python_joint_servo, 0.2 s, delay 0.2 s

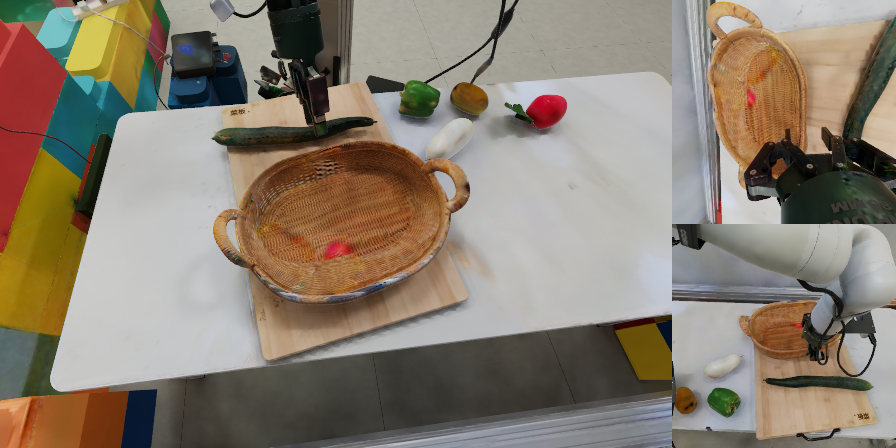R joints -111 -109 305 -85 147 63 182, 536 -58 137, 31 29 -91, -67 -61 -42, 55. Camera 909 117 555, -42 -15 -89, -35 94 1
arm.servo_j([-1.941, -1.897, 5.327, -1.484, 2.569, 1.100, 3.181])
arm.gripper.move(0.055)

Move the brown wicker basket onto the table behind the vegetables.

arm.servo_j([-1.979, -1.905, 5.292, -1.530, 2.537, 1.011, 3.218])
